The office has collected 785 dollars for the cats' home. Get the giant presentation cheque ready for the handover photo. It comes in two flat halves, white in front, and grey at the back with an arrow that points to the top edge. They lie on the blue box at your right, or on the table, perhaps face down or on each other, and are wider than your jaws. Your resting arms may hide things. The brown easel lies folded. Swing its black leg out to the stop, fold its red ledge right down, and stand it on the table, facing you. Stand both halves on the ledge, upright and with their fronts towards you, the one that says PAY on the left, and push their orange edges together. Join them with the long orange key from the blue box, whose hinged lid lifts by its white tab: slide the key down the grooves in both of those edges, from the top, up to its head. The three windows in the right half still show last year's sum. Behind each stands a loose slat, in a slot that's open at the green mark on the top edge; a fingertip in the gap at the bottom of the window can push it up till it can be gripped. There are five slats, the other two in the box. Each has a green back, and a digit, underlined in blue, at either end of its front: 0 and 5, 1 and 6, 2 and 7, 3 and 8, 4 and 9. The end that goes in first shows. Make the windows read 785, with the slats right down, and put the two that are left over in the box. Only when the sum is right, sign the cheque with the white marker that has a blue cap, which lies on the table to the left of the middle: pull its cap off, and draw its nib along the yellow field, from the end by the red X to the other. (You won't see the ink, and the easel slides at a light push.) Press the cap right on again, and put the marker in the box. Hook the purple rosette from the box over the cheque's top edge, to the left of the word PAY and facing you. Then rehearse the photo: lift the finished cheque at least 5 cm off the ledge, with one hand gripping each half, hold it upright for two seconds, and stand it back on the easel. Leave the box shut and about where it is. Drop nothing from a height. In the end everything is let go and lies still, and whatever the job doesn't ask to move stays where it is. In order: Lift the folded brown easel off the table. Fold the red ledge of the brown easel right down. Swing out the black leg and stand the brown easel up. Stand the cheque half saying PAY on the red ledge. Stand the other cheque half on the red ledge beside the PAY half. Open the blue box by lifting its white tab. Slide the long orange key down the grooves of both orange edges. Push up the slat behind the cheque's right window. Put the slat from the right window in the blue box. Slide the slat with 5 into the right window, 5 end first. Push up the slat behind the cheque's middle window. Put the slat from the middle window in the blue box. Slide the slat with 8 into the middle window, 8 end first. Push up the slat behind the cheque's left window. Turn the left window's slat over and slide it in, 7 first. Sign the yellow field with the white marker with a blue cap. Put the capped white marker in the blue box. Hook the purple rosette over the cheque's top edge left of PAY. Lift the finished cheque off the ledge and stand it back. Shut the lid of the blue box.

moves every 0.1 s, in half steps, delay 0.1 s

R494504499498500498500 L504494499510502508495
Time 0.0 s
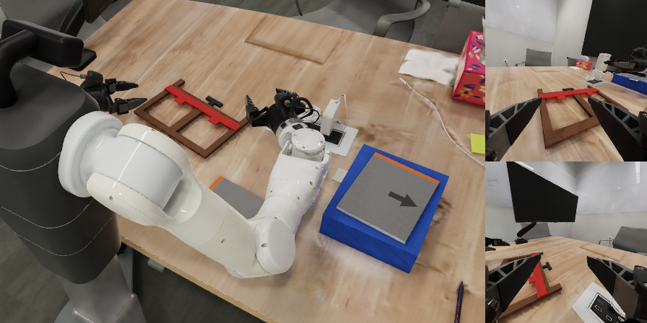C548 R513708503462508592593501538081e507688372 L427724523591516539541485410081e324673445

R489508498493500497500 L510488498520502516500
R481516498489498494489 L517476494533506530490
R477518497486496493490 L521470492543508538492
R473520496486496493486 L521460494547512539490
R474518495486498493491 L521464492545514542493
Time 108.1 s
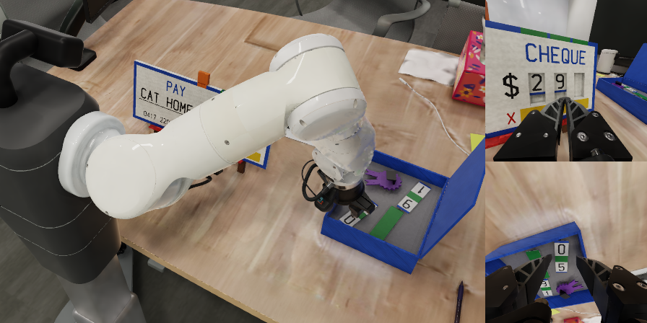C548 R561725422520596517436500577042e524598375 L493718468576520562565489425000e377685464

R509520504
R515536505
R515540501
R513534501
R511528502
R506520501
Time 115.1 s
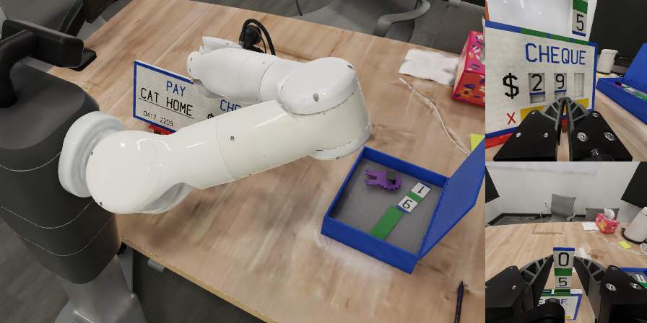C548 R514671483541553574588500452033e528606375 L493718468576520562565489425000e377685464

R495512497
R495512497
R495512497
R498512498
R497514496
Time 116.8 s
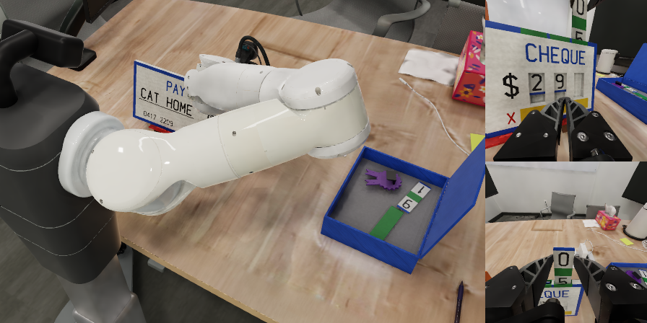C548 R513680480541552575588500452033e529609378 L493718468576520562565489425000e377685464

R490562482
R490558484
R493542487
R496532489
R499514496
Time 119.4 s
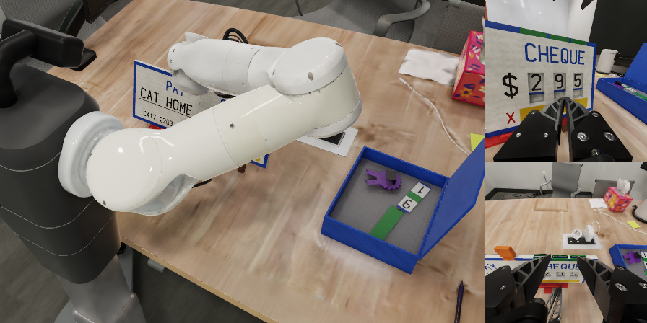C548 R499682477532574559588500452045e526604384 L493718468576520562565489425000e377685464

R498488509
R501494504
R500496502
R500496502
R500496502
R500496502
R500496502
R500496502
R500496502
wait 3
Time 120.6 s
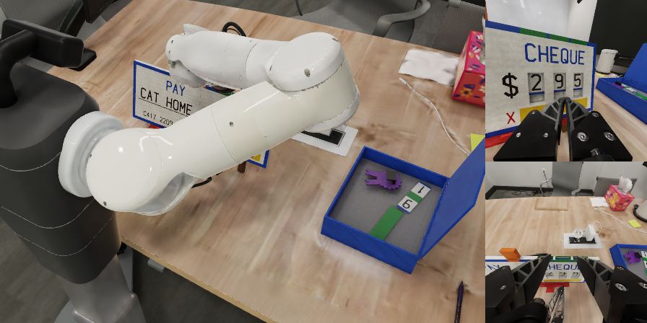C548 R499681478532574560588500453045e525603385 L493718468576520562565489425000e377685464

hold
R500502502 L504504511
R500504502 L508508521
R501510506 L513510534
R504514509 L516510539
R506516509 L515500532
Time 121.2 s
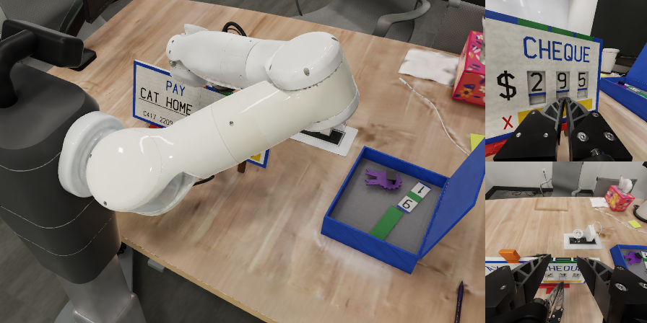C548 R500682480532573560588500453045e525604387 L495721475576520562565489425000e378684465

R504516509 L512490520
R504518509 L511476512
R504518509 L508468511
R503512505 L506472507
R503510505 L502478508
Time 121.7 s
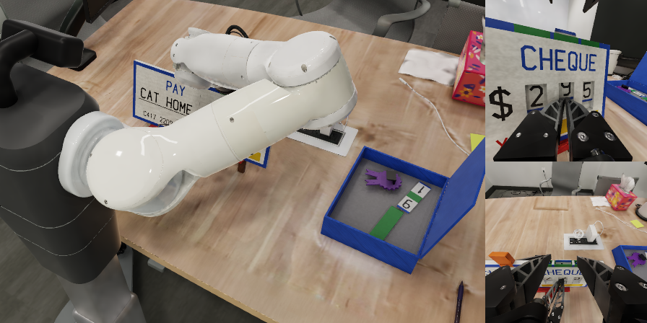C548 R501685482533573560588500452045e525605389 L497716477576520562564489424000e379682466

R504510507 L501480506
R503510505 L502480508
R501510506 L502482508
R501508504 L501486506e498502498
R503510505 L501492504e499506494
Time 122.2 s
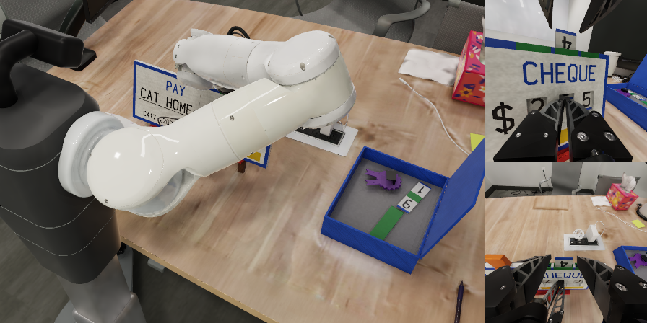C548 R501687483533573560588500452045e525606390 L498712478576520562565489424000e378681467

R504512507
R503512505 L500504498
R500508502500498500460
R500504500500498500460
R500502500500500500468
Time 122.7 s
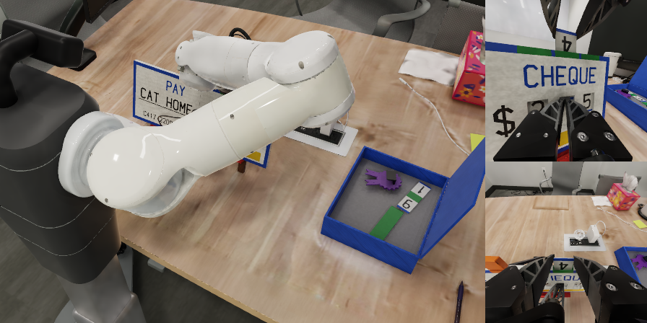C548 R502688484532573560588499453033e524606391 L498712478576520562565489425000e378682466

R500502500500500500468
R500502498500500500468
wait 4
R503490504 L491498486
R503478505 L483498469
R507458513 L479520457
R510444516 L477542458
R510436520 L481542467
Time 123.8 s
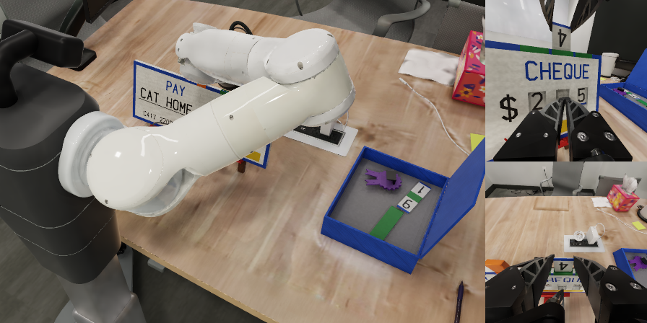C548 R503682486532574559589499453033e524604389 L494715472576519562565489424000e377684465

R510436520 L487528478
R510442518 L494512491
R510446516 L497506496
R506460511
R504470509
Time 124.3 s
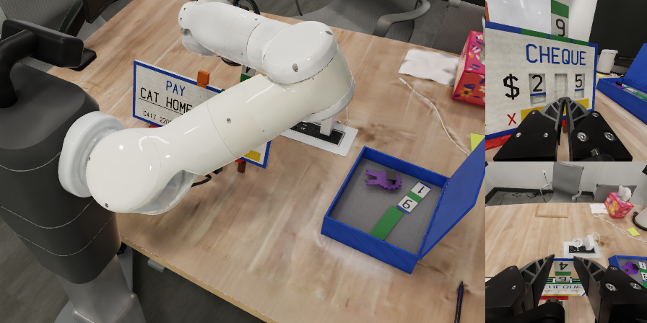C548 R505669489532573560588499453033e523600387 L493718469576520562565489424000e376686463

R501484506
R499492504 Le498506492
Le498506492
hold
hold
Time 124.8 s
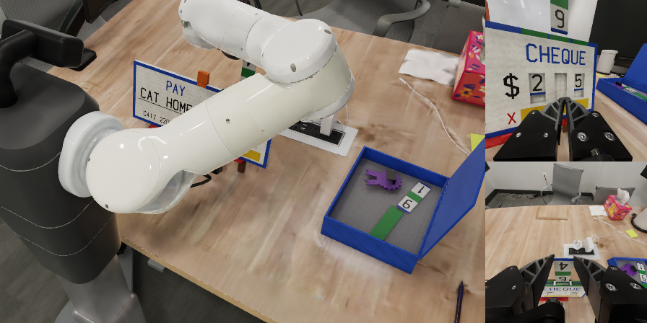C548 R505668490532573560588499453033e523599386 L493718469576520562565489425000e376686462

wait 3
R504486489495494497490
R506472480492488491490
R520480469488474482490
R530498457482462471490
R539510451477460470490
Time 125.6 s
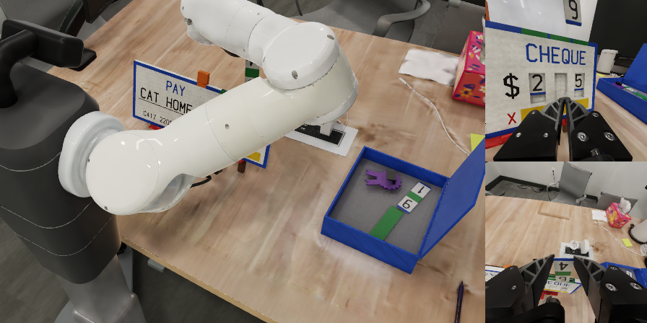C548 R509665483531576558595479476033e524599379 L493718469576520562565489425000e376686462

R535510452477456470490
R537512451480456472490
R536516449478458472490
R538520449478458472490e503508444
R537524451478456474490e496498444
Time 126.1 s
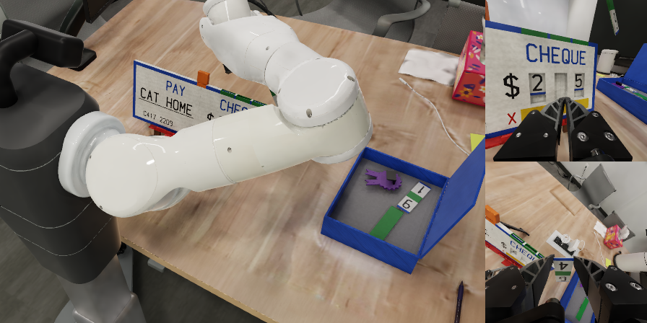C548 R517668472529578555587455518033e526602367 L493718469576520562565489425000e376686462

R542524448478456472490
R543526450478456472490
R542534448478454472490e478470454
R544536448478452472490e469456459
R548534445477454470490
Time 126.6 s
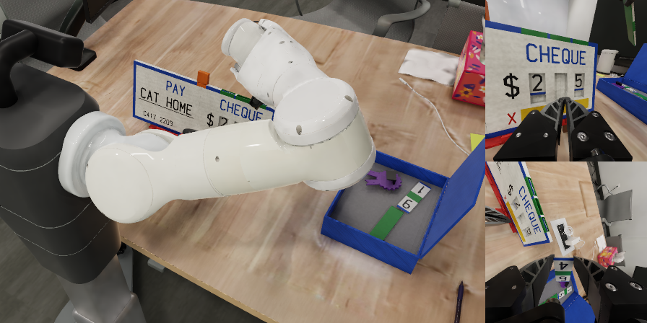C548 R527676461526582551556444561033e524599356 L493718469576520562565489425000e376686462

R546534447478454472490
R544540448478454474490
R545540450478454474490
R547544449478452474490
R549546449478452474490
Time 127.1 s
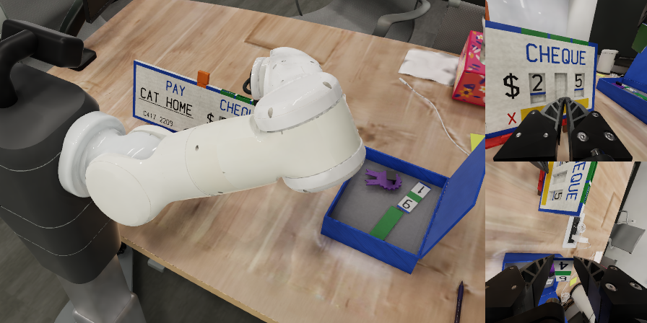C548 R537686449525584548507449586033e518592351 L493718469576520562565489425000e376686462

R549550449479454476490
R549554449479454476490
R549560449479452476490
R548564447479450478490e513512512
R550570447477452480490e519520512
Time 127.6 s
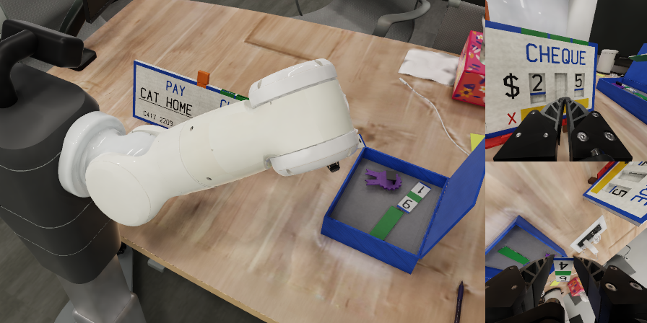C548 R550699438523587544455469584033e518590354 L493718469576520562565489425000e376686462

R549574449479452480490
R549576449479450480490
R548578445480452482490
R547586449480456484490
R545594452483460485490
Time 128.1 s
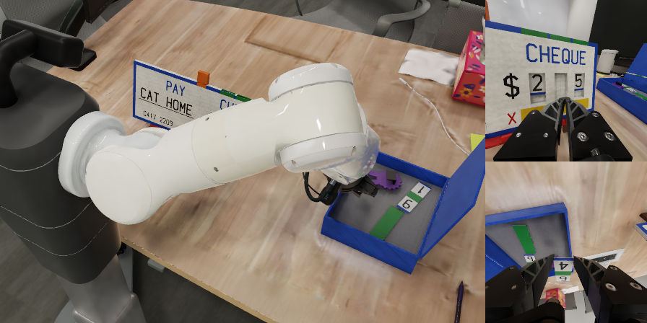C548 R563716427521589540418494557033e523597359 L493718469576520562565489425000e376686462

R530594465490478492490
R517594474494494499490
R503572485
R500550490e515544495
R499532494e509530492
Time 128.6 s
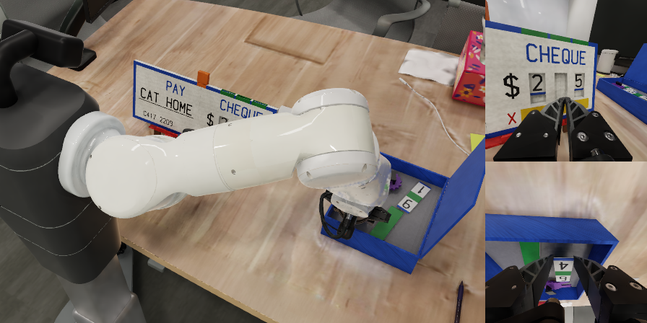C548 R567734423520590538412500548033e529609362 L493718469576520562565489425000e376686462

R497522495
R497512496
R500506498
R502504498
R499504496
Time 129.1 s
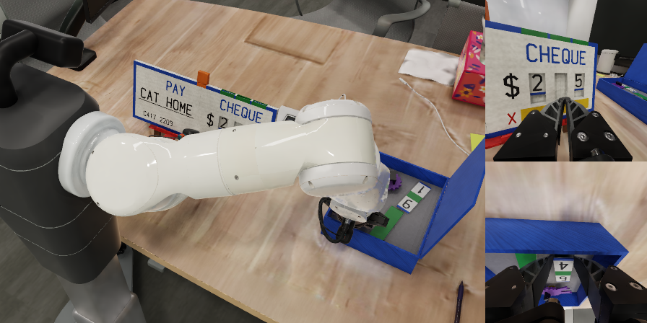C548 R567736423520590538413499549033e530612362 L493718469576520562565489425000e376686462

R499504496
R499502496
R499502496
R499502496
R497504496
R497504496
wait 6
R500500500500500500514
R500500500500500500510
R500500500500500500508
hold
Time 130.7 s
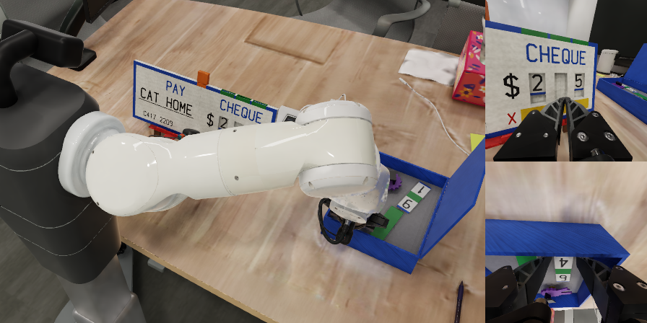C548 R567737422520591537413499549042e530612361 L493718469576520562565489425000e376686462

hold
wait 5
R500474500
R502446500
R522434499498506500500
R540436496495512503500
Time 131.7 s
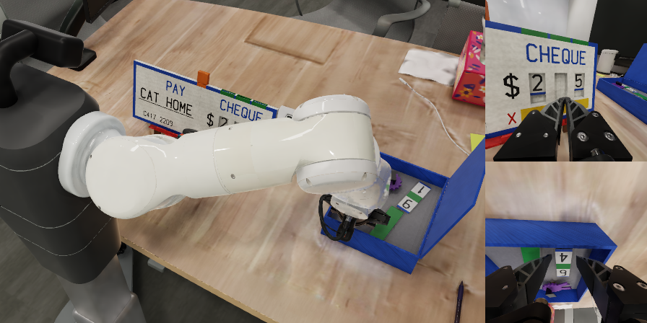C548 R568730421520591536414499550042e529608361 L493718469576520562565489425000e376686462

R565458486491520506505
R582476483487524507505
R564490485489518504500
R543496491492512502500
R518500496496506501500
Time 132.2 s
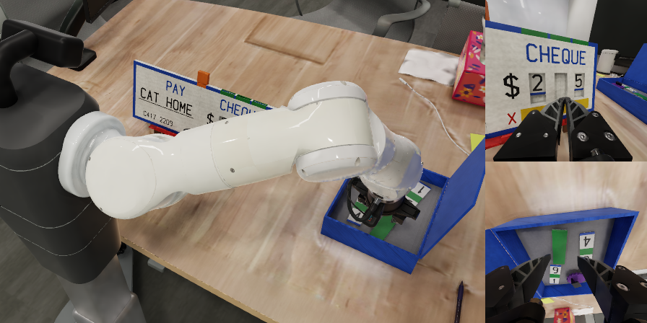C548 R582724417520595524423500564047e528606364 L493718469576520562565489425000e376686462

R506498501
hold
R500498502
R501496504
R501496504
R500498502
hold
R508520511
R516536517
R515542513
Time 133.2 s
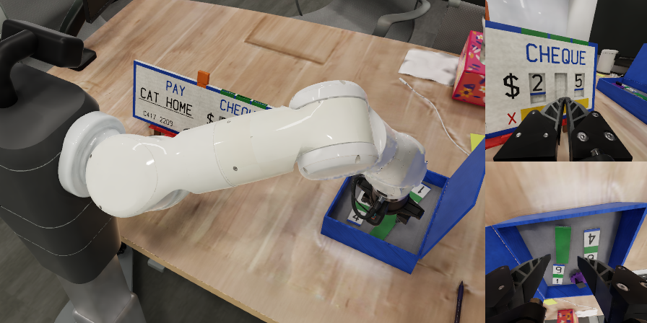C548 R585728419520595524423500564047e529609367 L493718469576520562565489425000e376686462

R509532504
R504526501
R503524504
R503522504
R502518502
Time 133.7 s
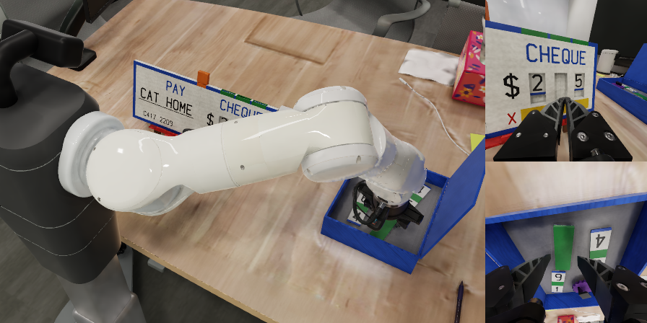C548 R586734420520595524423500564047e531614370 L493718469576520562565489425000e376686462

R502510502
R500510502
R500512502
R500516500
R500514500
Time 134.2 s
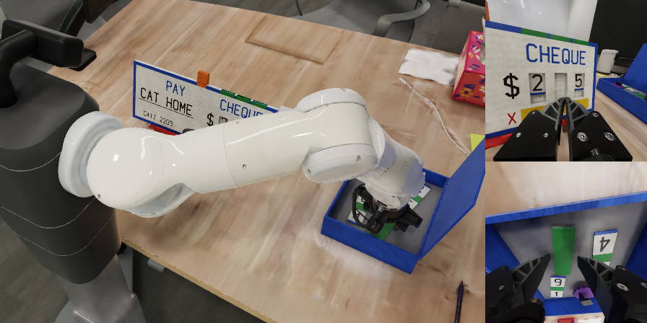C548 R586737420520595523423500564047e531617372 L493718469576520562565489425000e376686462

R500506500
hold
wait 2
R500502502
hold
R500502500500500500460
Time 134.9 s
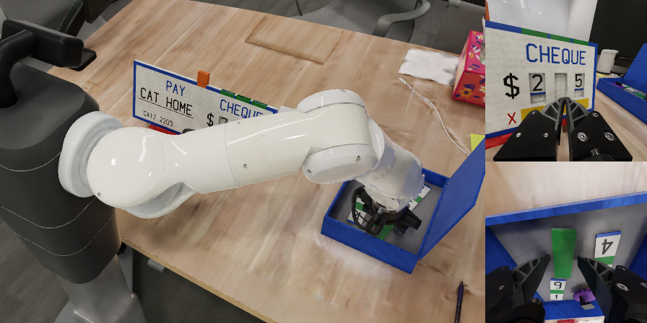C548 R586738420520595523423500564047e532618373 L493718469576520562565489425000e376686462

R500502500500500500460
R500502502500500500468
R500500502500500500468
R500500500500500502468
hold
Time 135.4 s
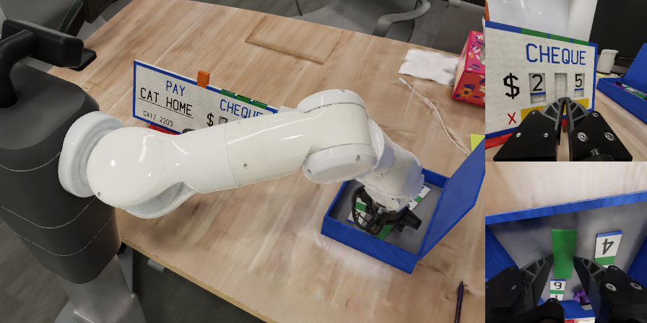C548 R586738421520595524423500564033e532618373 L493718469576520562565489425000e375686463

hold
hold
hold
R498482498 L484478501499510506500
R500462498 L467456501499520513500
R498428502 L439420511502534518500
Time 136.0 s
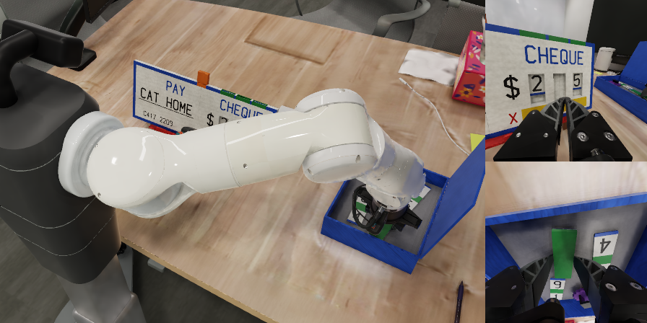C548 R586735420519595523423500564033e531615370 L490715467579525556559491420000e368679466

R493404506504502501490 L422398516503546522500
R458398525513514514490 L410382527505548522514
R422404539520526527490 L407380534508548521506
R400410548521530534490 L414382536510550516508
R395412546522530536490 L423382541509550514505e387392456
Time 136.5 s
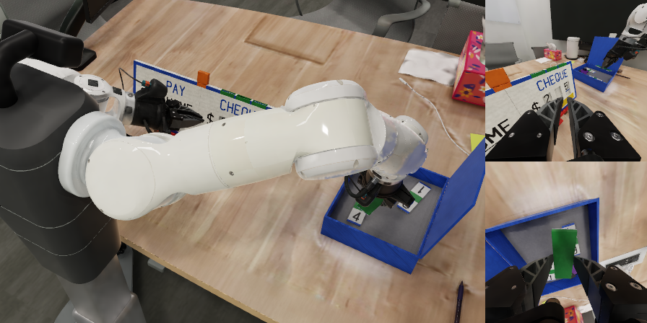C548 R571713426506595531437480575033e526602361 L471690465590542510513497401006e340652474

R393416547518528539490 L436386544509548512513
R393418545516528539490 L447392542508548511509
R391424545513530540490 L462396541506550507519
R386430542509530545490 L471392539505554503515
R384438543507528545490e476470491 L480402531504550501520
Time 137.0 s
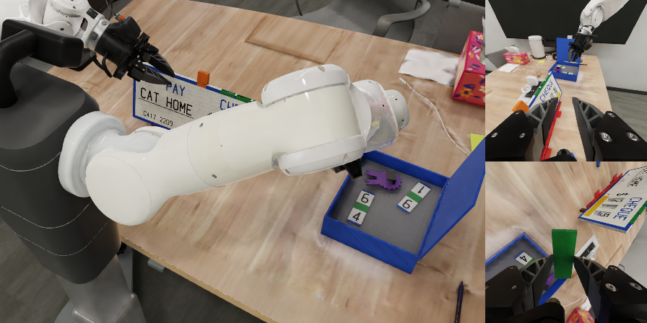C548 R542693438480587546475450583033e519591355 L457664471580550467462499407032e330636471

R382444541504526548490e480478492 L485410524502546500514
R379442546502524551490 L491434514502536498513
R380444543500524549490 L498452511502524498507
R378450542496522550490 L501476504500512498500
R378454542495520552490e499498504 L505492503
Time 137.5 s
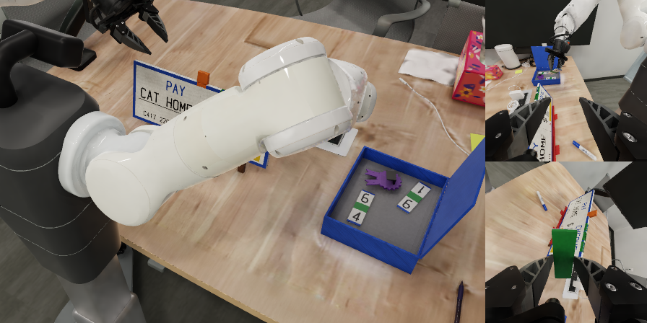C548 R511678450456570556522448583033e515585357 L454649474568550447438500421051e339632477

R376462542493518555490e513512503
R370464543492518559490
R372472541488514558490
R372478541486510558490
R381484537485508554490e536542537
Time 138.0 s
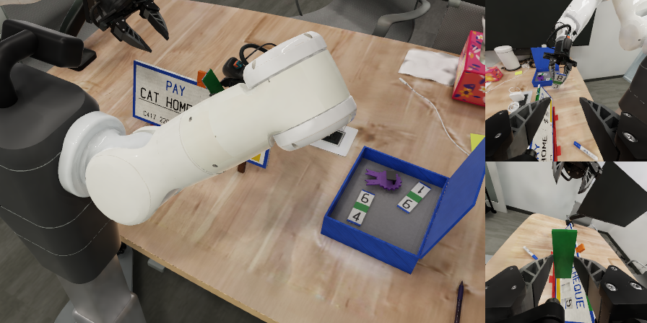C548 R480668463435546560556476579033e517588362 L454649474568550446438500421051e339632477

R390488531486506550490e535544542
R417488523489502537490
R442496514491500524490
R471500506494500511490
R487504499
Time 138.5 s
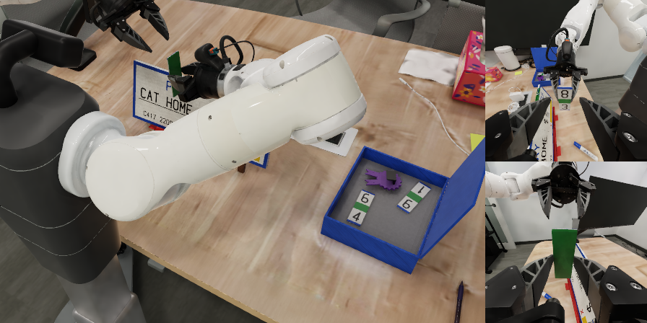C548 R462666469426531559562500578033e522594371 L454649474568550446438500421051e339632477

R496502499
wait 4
R500502498491500508490 L494502493511500492500
R500500498484500513490 L491504488519500482500
R502500502474500522490 L482506481533500473500
R502498502467500529490 L475510479544498464500
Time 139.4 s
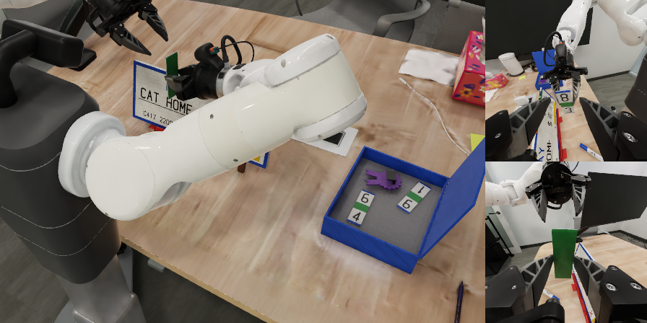C548 R461666468422530555561516577033e523595373 L454650472574548452438519423051e333633473

R502500502463500530490 L470512476547498462500
R502502502461500531490 L468518476548498463500
R503502504463500530490 L473520477546498466500
R502502502463500530490 L473524479546498466500
R500502502463498530490 L476530483546498464500
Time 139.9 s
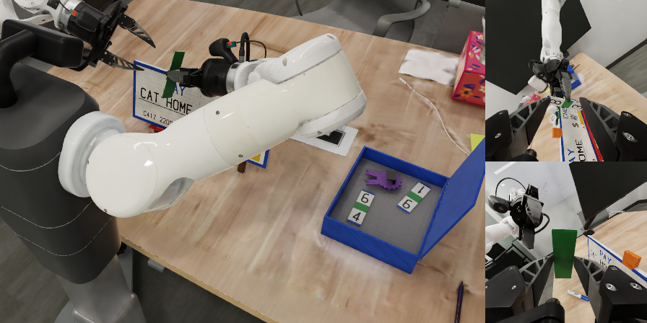C548 R461665468414524546550558564033e524599379 L449653466589535472455570445051e317633458

R500502502461498531490 L478534482544498464500
R502504502461500529490 L480538484544498464500
R502504502463500528490 L483538485544498464500
R502502502463500530490 L487540488542500467500
R500504502461500531490 L490542490542500465500
